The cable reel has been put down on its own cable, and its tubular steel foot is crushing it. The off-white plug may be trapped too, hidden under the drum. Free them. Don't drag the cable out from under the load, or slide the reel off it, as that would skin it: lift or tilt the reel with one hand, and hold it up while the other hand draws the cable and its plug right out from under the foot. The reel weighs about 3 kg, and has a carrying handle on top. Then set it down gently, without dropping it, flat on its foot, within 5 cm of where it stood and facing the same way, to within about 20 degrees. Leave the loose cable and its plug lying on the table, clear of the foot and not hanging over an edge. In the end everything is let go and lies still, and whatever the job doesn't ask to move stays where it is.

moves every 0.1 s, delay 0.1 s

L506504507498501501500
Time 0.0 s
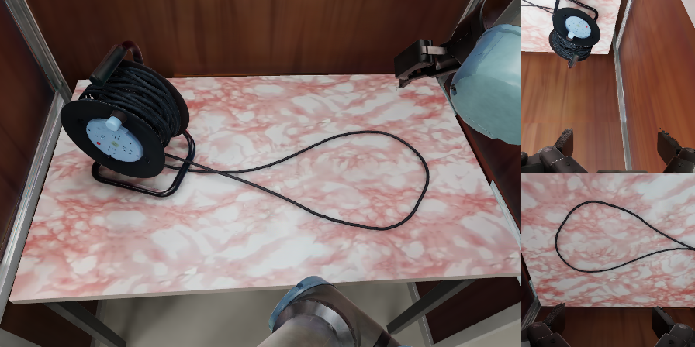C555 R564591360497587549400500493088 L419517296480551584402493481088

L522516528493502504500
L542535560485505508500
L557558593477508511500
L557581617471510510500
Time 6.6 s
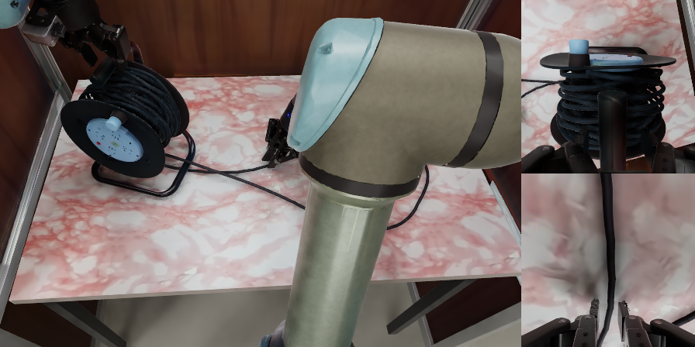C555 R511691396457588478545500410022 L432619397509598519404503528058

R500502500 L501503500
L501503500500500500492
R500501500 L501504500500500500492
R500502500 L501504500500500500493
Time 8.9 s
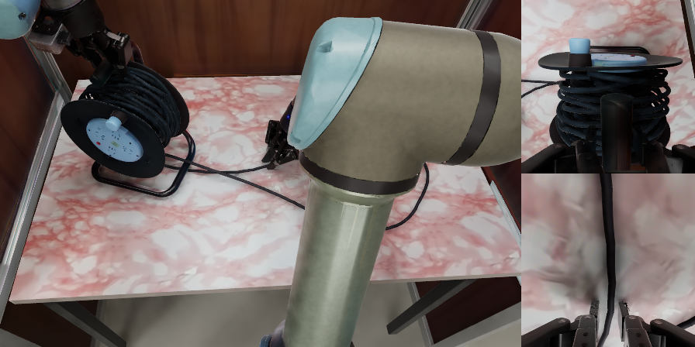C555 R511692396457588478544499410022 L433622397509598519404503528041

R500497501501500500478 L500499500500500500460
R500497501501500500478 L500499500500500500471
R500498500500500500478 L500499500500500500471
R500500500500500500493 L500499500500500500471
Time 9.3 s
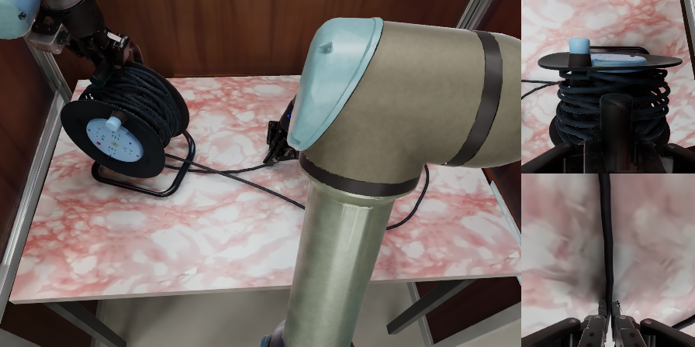C555 R511692396457588479544500410007 L433622397509598519404503528030

R500500500500500500494
R500501500500500500494
hold
L500498500
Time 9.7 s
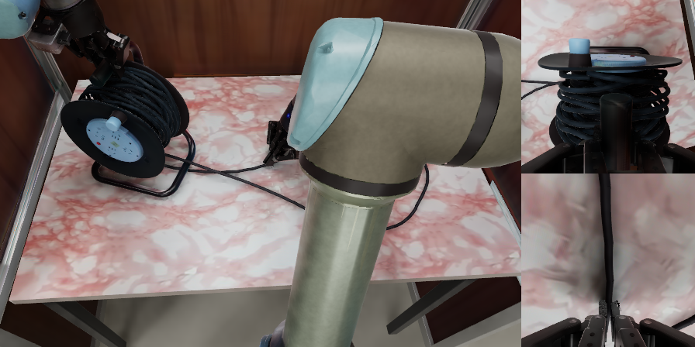C555 R511692396457588479544500410006 L433622397509598519404503528030

L500497500
L500497500
L500496501
L500495501
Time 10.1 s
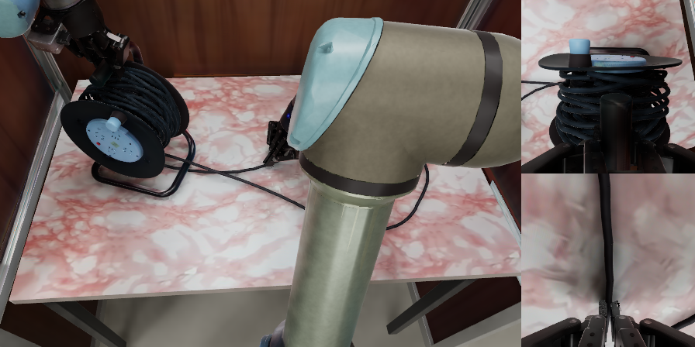C555 R511692396457588479544500410006 L433622397509598519404503528030

L500495502
L500494502
L500494502
L500493502
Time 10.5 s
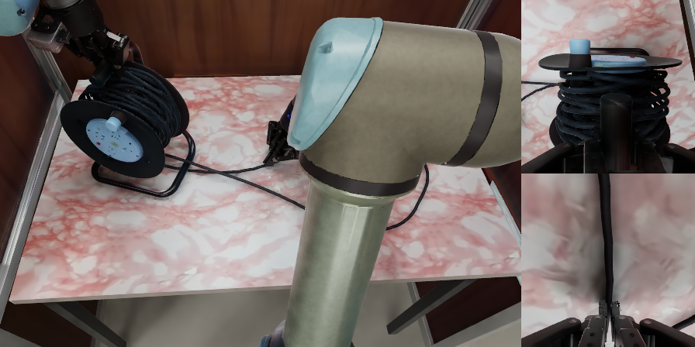C555 R511692396457588479544500410006 L433621396509598518404503528030

L500492502
L500490502502500501490
L500489502
L500488502
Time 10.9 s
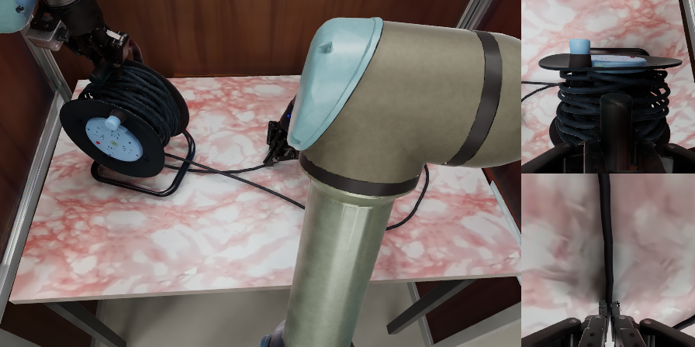C555 R511692396457588479544500410006 L433620396508598518404503528030

L500486502502500501490
L500485502
L499484502502500502490
L499483501
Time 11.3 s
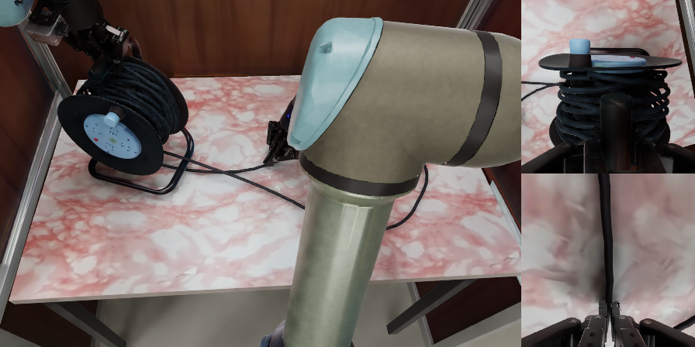C555 R511692396457588479544500410006 L433618397507598518404502528030

L499482501
L500482501
L500485502
R500499500 L500486502
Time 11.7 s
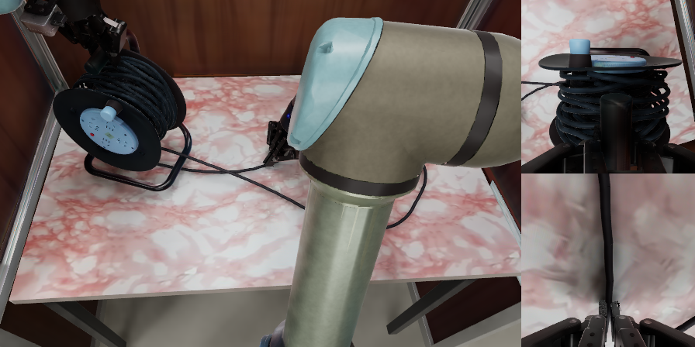C555 R511692396457588479544500410006 L433614397506598518404501528030

R500497500 L500486502
R500496500 L500485502
R500497500 L500489501
R500494501 L500487501
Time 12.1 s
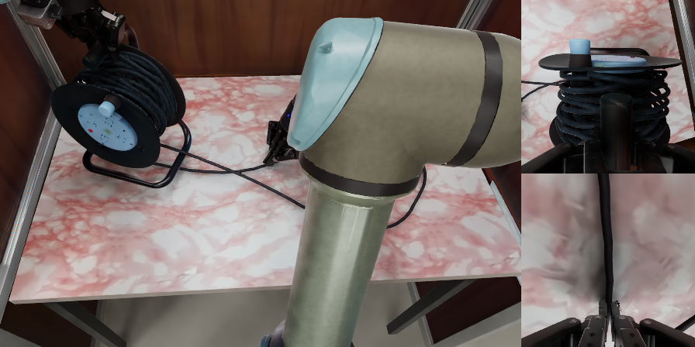C555 R511691396457588478544500410006 L433611397506598518404501528030

R500492501 L500484501
R500490501 L500480501
R500490500 L500481501
R500492500 L500483501
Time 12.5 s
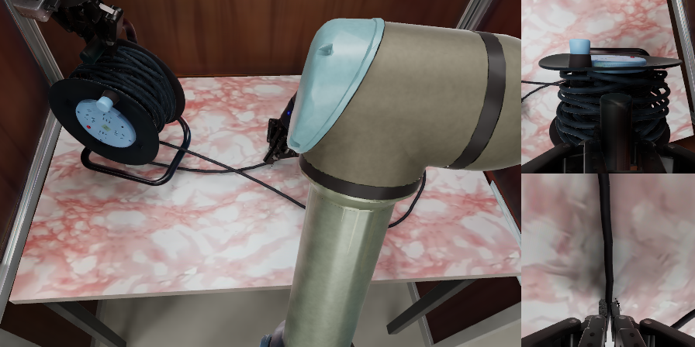C555 R511689396457588478544499410006 L433608397506598518404501528030

R500493500 L500486502
R500496501 L500490501
R500497501 L500492502
L500494501
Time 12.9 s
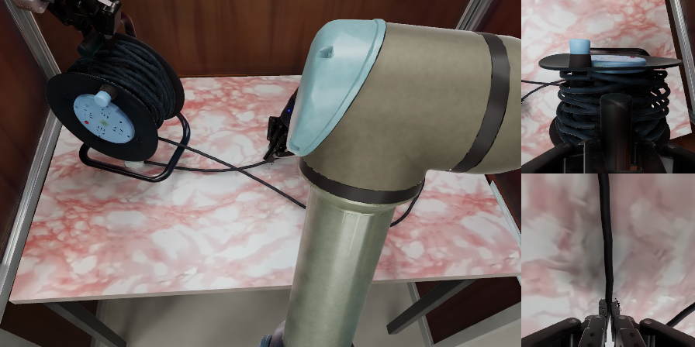C555 R511687396457588478544500410006 L433606397506598518404501528030

L500494501
L499494501
L499494501
L499494501
L500494501
R503500504 L500494501
R510499514 L500494501
R522499529500499500494 L499494501
R534499543500498499494 L499494501
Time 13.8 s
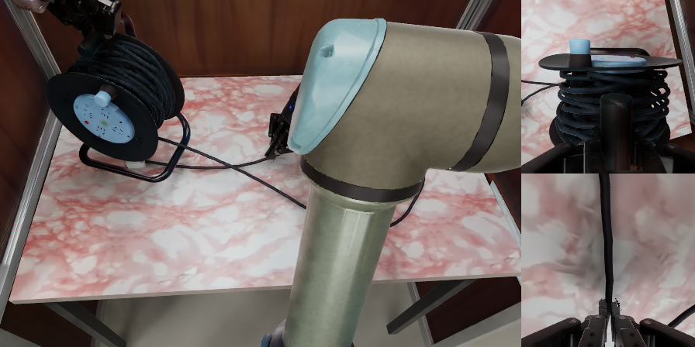C555 R514686401457588479545500410006 L433606397506598518404501528030

R544499553500497499494 L499494501
R553499558 L500494501
R561501560500497500494 L500494501
R567502558499497500494 L500494501
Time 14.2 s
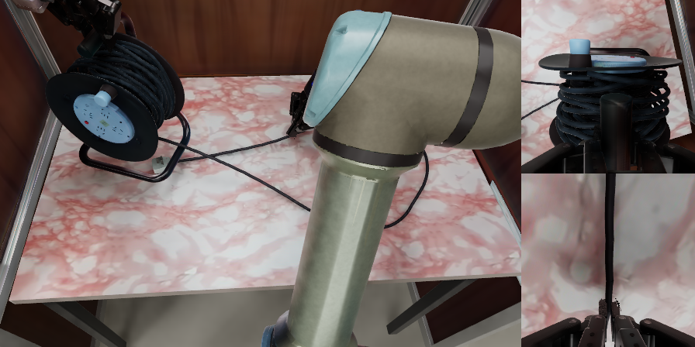C555 R532685421459588478547500412006 L433606397506598518404501528030

R569503554499496500494 L499494501
R569504547499497500494 L499494501
R565505539500497500494 L499494501
R559505531499497500494 L500494501
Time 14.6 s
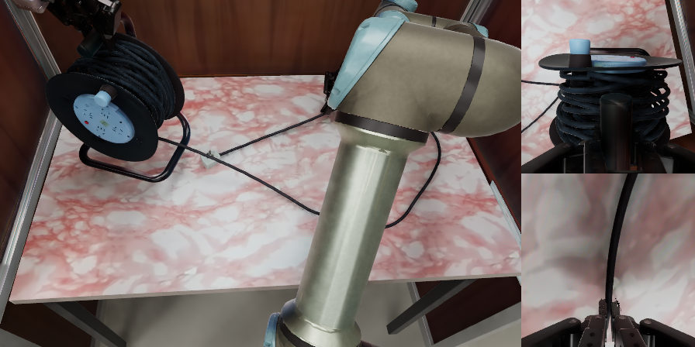C555 R553685438460588476551500414006 L433606397506598518404501528030

R551505523 L500494501
R540504516499498501494 L500494501
R525504508 L499494501
R511504503 L499494501
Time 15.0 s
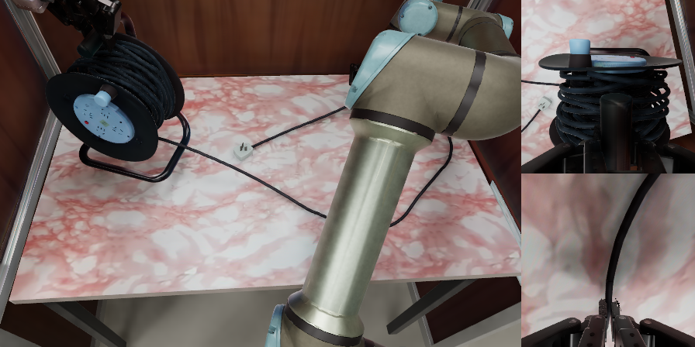C555 R571686447460588475553500415006 L433606397506598518404501528030

R503503499 L499494501
R501503499 L500494501
R501503499 L500494501
R501502499 L500494501
R501502499 L499494501
R501502500 L499494501
L499494501
L500494501
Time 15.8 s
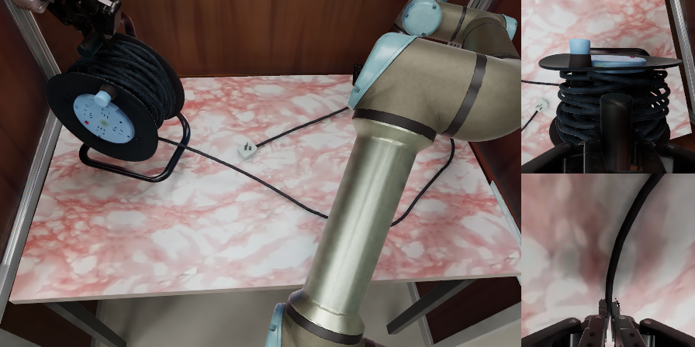C555 R572687447460588474553500415006 L433606397506598518404501528030

L500494501
L500494501
R500502499 L499498501
R500504500 L499502501
R500506500 L500506501
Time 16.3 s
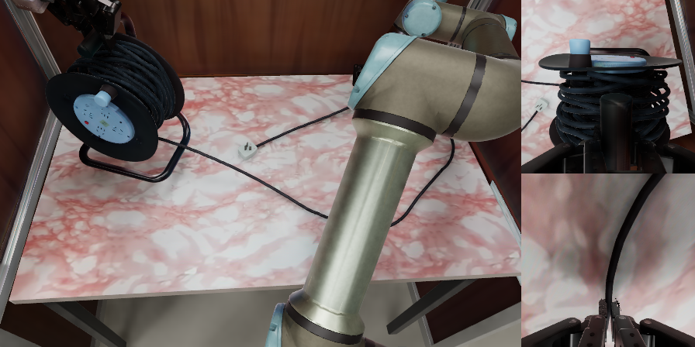C555 R572688447460588474553499415006 L433607396506598518404501528030

R500506500 L500507502
R500506500 L500508502
R500506500 L499509502
R500506500 L499509501
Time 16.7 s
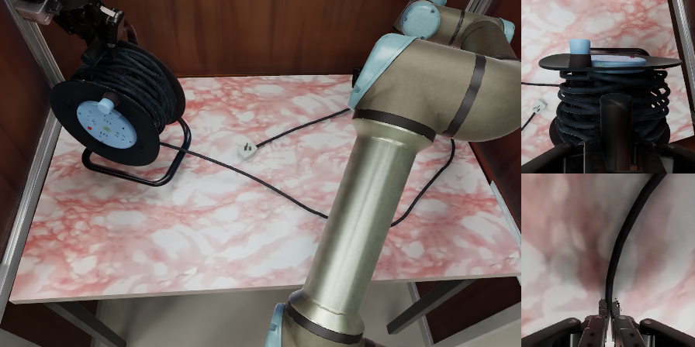C555 R572689447460588474553500415006 L433611397506598518404501528030

R500506500 L500508501
R500505500 L500504501
R500503500 L500503502
L499503502
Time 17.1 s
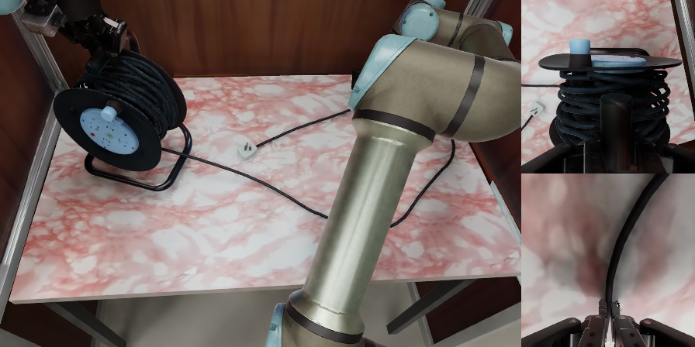C555 R572691447460588474553500415006 L433615396506598518404501528030

L499504502
L499501502
L500501502
L500501502
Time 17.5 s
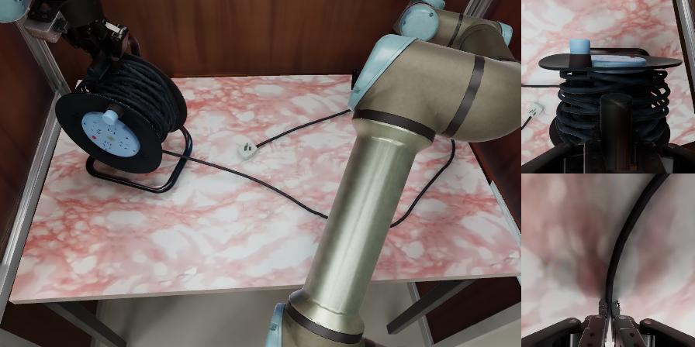C555 R572691447460588474553500415006 L433617396506598519404501528030

L500503502
L499502502
L499501502
L499500502
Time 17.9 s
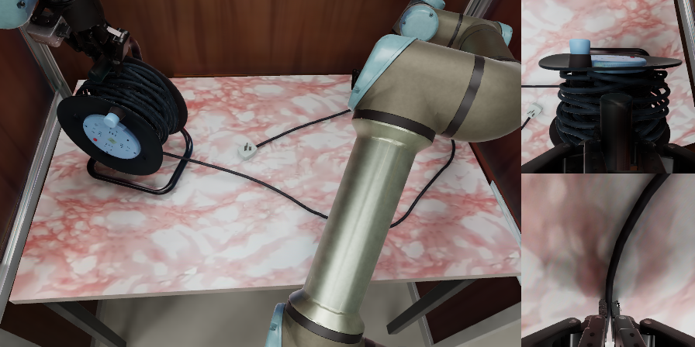C555 R572691447460588474553500415006 L433619396506598519404501528030

L500500502
L500501502
L499501502
L499499502
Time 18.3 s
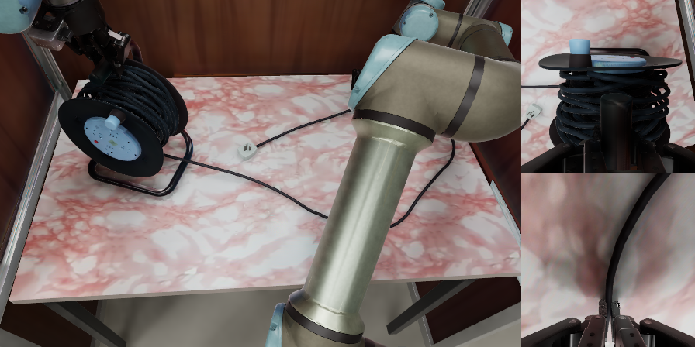C555 R572691447460588474553500415006 L433620396506598519404501528030

L499499502
L499499502
L499499502
L499498502
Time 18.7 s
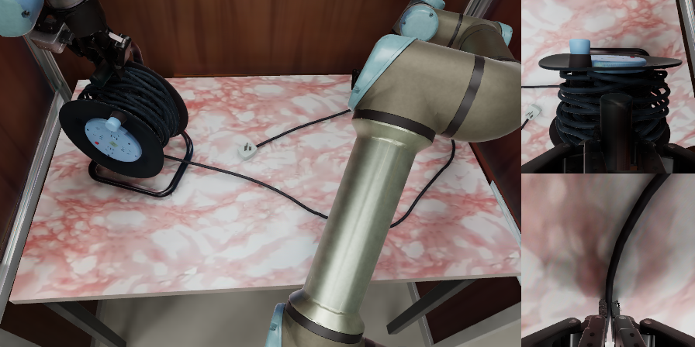C555 R572691447460588474553500415006 L433621396506598519404501528030

L499498503
L499499503
L499499502
L499499502
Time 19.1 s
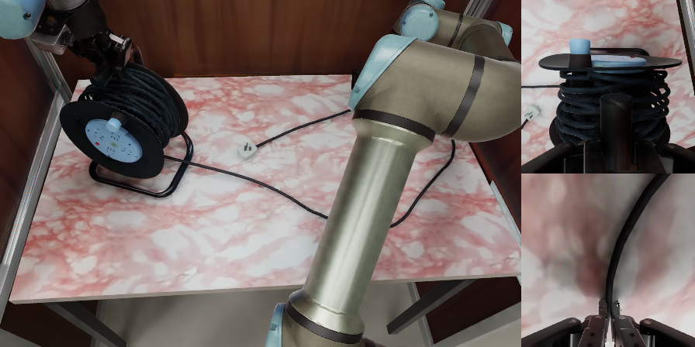C555 R572691447460588474553500415006 L433622397506598519404501528030

L499499502
L498500501
L498501501
L498501500
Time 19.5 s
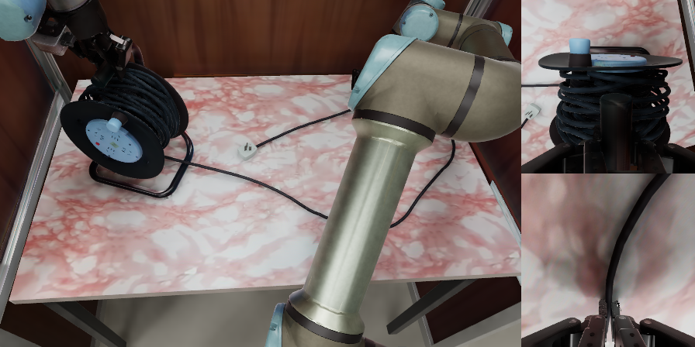C555 R572691447460588474553500415006 L433622397507598519404501528030

L498500501
L498500501
L498500501
L498500501
L498500501
L498500501
L498500501
R500500500500500500520 L498500501501500500519
R500500500500500500520 L498500501501500500519
